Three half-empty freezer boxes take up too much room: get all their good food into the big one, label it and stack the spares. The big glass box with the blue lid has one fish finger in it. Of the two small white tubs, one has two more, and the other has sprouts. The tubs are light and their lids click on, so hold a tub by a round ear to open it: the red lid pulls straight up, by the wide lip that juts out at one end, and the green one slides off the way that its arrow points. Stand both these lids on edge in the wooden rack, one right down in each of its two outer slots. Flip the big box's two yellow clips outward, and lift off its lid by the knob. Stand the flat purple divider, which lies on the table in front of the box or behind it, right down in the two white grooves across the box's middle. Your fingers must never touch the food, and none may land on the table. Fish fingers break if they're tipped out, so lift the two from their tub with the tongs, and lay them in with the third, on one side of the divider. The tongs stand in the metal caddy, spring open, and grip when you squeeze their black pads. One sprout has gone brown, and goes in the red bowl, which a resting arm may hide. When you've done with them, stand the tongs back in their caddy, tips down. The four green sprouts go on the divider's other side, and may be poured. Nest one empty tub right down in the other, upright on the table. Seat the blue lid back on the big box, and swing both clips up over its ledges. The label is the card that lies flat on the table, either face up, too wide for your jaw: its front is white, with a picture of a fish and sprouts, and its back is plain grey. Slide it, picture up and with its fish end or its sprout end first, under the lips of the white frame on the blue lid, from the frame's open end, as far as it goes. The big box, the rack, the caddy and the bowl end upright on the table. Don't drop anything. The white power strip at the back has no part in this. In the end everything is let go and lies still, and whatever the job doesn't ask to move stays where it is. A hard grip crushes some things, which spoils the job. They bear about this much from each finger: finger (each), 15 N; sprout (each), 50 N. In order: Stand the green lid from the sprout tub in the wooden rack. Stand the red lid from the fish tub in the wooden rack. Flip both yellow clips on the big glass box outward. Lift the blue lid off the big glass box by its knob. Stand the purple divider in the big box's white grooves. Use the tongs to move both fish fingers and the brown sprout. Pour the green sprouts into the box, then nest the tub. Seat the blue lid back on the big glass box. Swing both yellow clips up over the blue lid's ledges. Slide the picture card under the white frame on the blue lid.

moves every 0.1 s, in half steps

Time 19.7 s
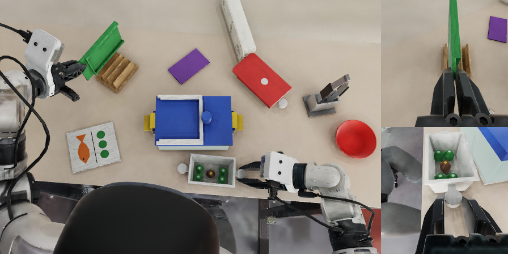C573 R528665276419557511515502599020e566628223 L447646330547561564582496444004e426629261

L498518502507504495497
L498524502507504495497
L498524502508502497497
L500526502
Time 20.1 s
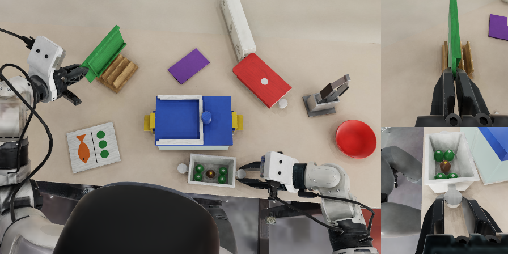C573 R528665276419557511515502599020e566628223 L447651330549558565581496442004e427632258

L498526500
L498522502
L500520500
L500518500
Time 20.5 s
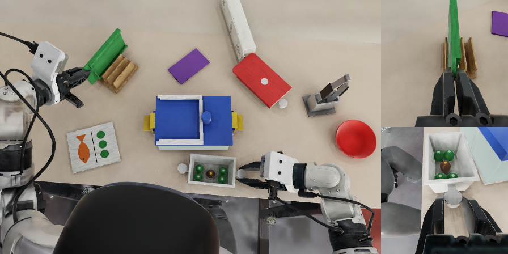C573 R528665276419557511515502599020e566628223 L447654330550557566581497442004e428634257

L500520498
L500522498
L502518498
L502510500
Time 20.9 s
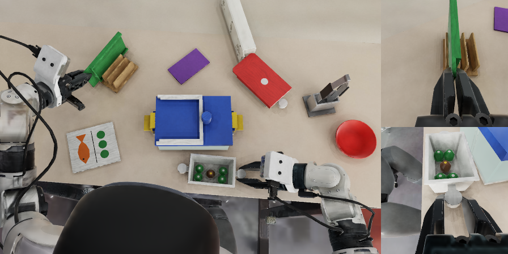C573 R528665276419557511515502599020e566628223 L447657330550557566581497442004e428635256

L502506500
L502504498
hold
hold
hold
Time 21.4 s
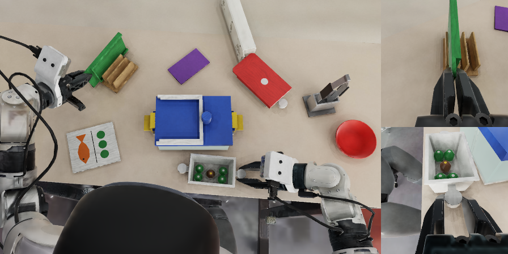C573 R528665276419557511515502599020e566628223 L447657330549557566581497442004e428635256

hold
R500500500500500500516 L502502500498500500514
R500500500500500500516 L502502500498500498513
R500500502500500500514 L502502500498500500510
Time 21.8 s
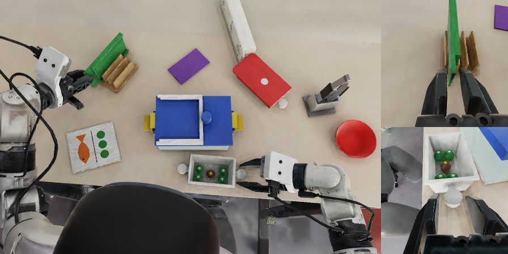C573 R528665276419557511515502599034e566628223 L447657330549558565581496442015e428635256

hold
hold
hold
hold
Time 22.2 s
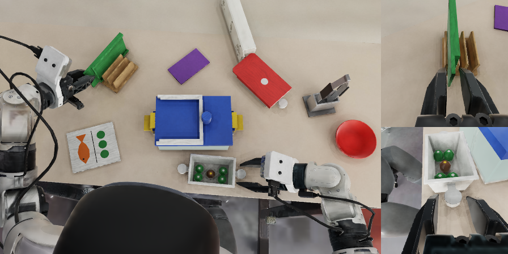C573 R528665276419557511515502599035e566628223 L447657330549558565581496442015e428635256

hold
hold
R520486496 L487484482
R542472494500502500500 L475468466
R555460500504514501500 L487442462510506500508
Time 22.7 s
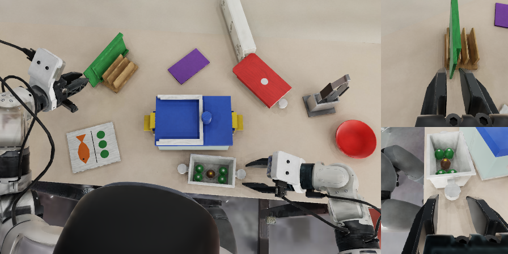C573 R532663275419557511516503599035e567626222 L444655327548558566582498442017e426634254

R554460508505526503500 L509424470520512500508
R539470511505524503500 L515436481519512503505
R530474517507524505500 L520436486519514505500
R528480517507528505500 L526434487521516506500
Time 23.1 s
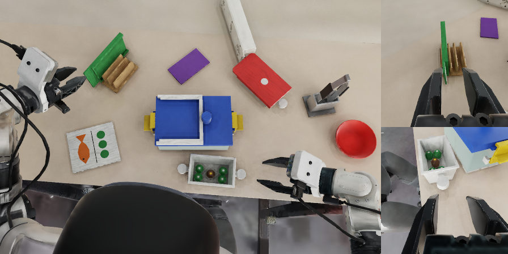C573 R539658276420555524530502595035e569623218 L447643324552552568577506437023e424633252

R528482517505530503500 L528434489523516506500
R531480525507534503500 L534434488530520507500
R536480530507540503500 L540436486534522506500
R541484543507544505500 L546444485538526509500
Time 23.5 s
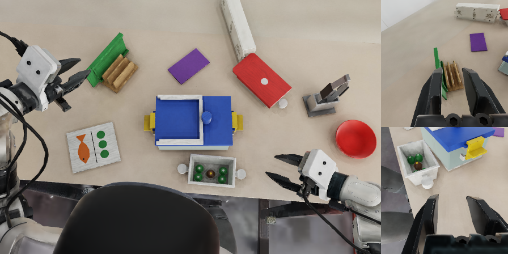C573 R545656280426553541549501587035e568622215 L453631323559541570568521430023e424632252

R543488557507546505500 L548456485538526509500
R541498570505544505500 L544470486534524510500
R544506575505542503500 L540478486532522508500
R536512564502532502500 L533488490526516507500
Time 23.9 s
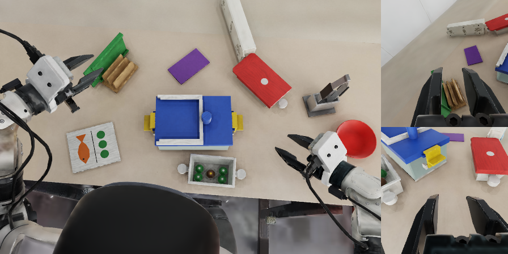C573 R551655292437548561569499572035e568625218 L461625321567530568557538427023e425634250

R536518561498532502500 L533492490526516507500
R538522564498532500500 L535494490528518509500
R533520557498528502500 L531496490526516507500
R532520551500526500500 L533498490528518507500
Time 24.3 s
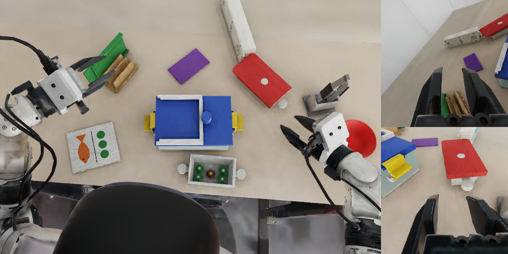C573 R556657303447546571580501559035e566628224 L468623319573522565547552429023e426636249

R531518549500526500500 L537502489530520509500
R523512534500518498500 L544504486536524510500
R515508514497510496500 L546506485537524512500
R508506501 L548506485537524512500
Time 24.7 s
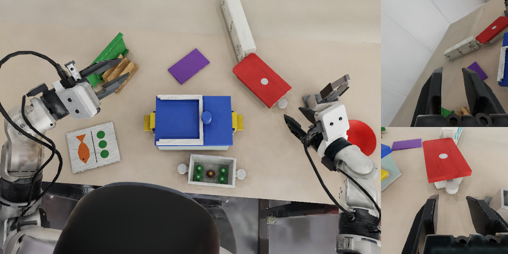C573 R559659308454546576586502551035e565630228 L475622317580513558535569436023e429639248

L548506485537526512500
L550504485538526509500
L550504483538526509500
L550506483536526510500
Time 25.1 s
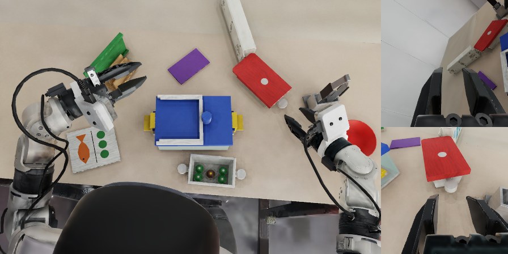C573 R560659308454546576586501551035e565630228 L484622315587506548522584450023e432640250

L550508483536526510500
L550512483536526510500
L549516481536526510500
L549522481537526512500
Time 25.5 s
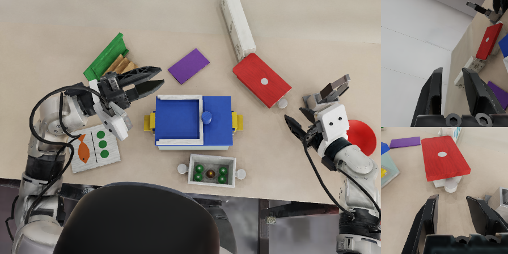C573 R560659308454547576586501551035e565630228 L492622313593502536510594469023e435641255

L545524481534526510500
L532520486523520506500
L526520487517516505500
L524516487515514503500
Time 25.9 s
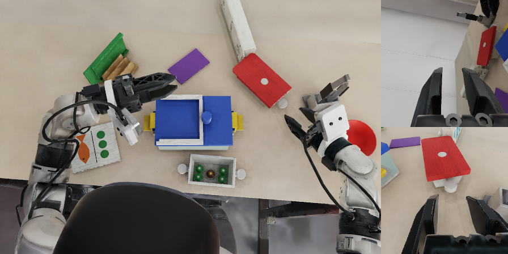C573 R560659308454547576586501551035e565630228 L498625311597502526503599483023e438640259

L524514489515512503500
L521512490513512504500
L515510491509508502500
L515508491508508501500
